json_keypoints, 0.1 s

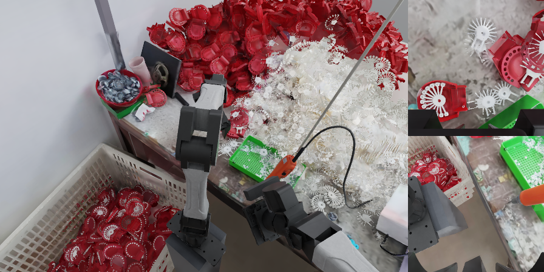R 108 42 557, 23 50 -83, 91 -41 0, 55. L 313 343 530, 20 10 -97, 85 -52 12, 33. Camera -202 7 1302, 49 39 -78, 62 -78 0
{"right": {"points": [81.1, -18.4, 656.6, 74.1, 57.4, 556.5, 142.5, 26.9, 556.7]}, "left": {"points": [288.9, 331.1, 647.3, 335.7, 329.2, 533.7, 290.5, 356.8, 527.1]}}

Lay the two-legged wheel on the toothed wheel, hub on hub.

{"right": {"points": [81.0, -18.6, 656.6, 74.2, 57.2, 556.6, 142.5, 26.6, 556.8]}, "left": {"points": [324.7, 299.8, 627.5, 369.4, 301.6, 512.9, 318.7, 319.4, 506.2]}}
